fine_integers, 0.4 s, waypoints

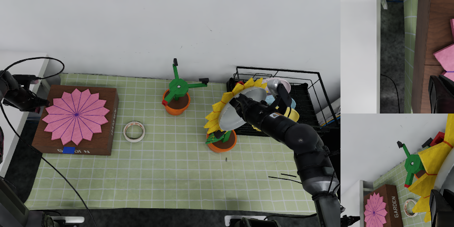R 329 -235 368, 75 36 -56, -19 -68 -70, 4. L 410 435 139, 14 0 -99, -1 -100 0, 0. Camera 5 -2 893, 47 -7 -88, -1 -100 8
32897,-23496,36800,-22345,6460,-9316,359,41028,43498,13896,31307,-87,2131,0

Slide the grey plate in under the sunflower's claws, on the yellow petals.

32605,-23623,35149,-22184,6485,-9406,22,41030,43490,13900,31305,-86,2136,0
